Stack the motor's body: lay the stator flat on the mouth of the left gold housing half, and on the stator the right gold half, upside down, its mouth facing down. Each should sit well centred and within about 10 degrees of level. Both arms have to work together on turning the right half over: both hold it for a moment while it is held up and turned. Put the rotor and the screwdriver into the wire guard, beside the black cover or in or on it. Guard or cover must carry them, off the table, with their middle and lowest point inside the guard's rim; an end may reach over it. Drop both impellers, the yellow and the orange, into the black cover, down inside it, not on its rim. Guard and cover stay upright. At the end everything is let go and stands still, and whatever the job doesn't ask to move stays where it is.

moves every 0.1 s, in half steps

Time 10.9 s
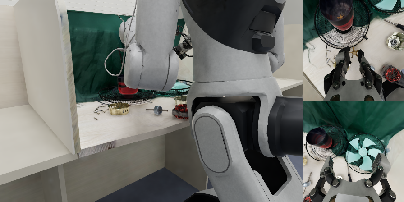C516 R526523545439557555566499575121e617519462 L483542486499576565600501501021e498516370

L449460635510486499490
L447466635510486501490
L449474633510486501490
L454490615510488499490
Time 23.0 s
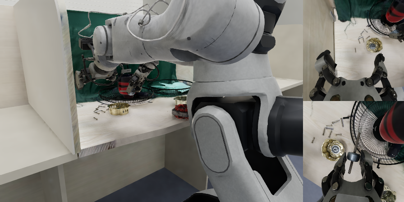C516 R471558486448583520537502593042e581518459 L447538436457558569585500553119e521494328

R395502595518488493490
R427518577520486493490
R452530559523484491490
R482536531513492493490
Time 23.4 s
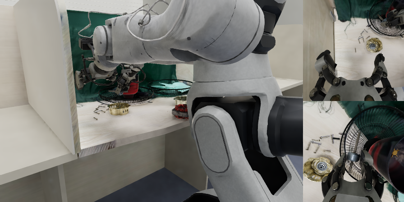C516 R458562500450582526528487595041e567511468 L447538436457558569585500553119e521494328

R493528512
R498518502500500500514e501496514
R500508500500500500511e503496516
R500500506502500500509
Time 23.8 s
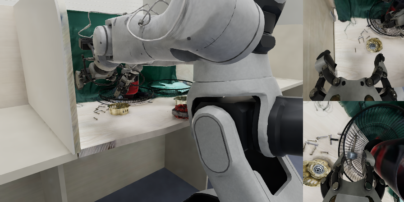C516 R457565500450582526527487595051e566510470 L447538436457558569585500553119e521494328

R502502504
R502502504
R502504502
R502504502
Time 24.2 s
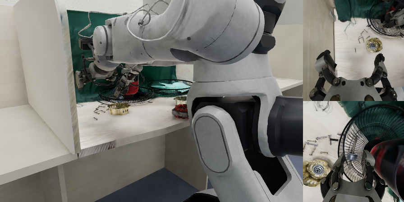C516 R457565500450582526528487595051e566510471 L447538436457558569585500553119e521494328

R502502502
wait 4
R500480500 L528508506498510500500
R500460500 L557514514496520500500
R505414490505506514500 L575520517496526498500
